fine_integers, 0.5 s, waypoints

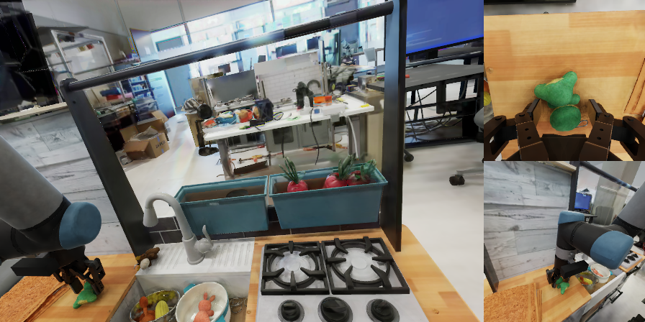R 592 245 182, -1 3 -100, 0 100 3, 58. Camera 246 -323 625, 90 23 -38, 17 -96 -21
59209,24549,18240,-44,-31344,-413,5766

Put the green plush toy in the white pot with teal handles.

59286,24497,18175,-93,-31340,-453,0
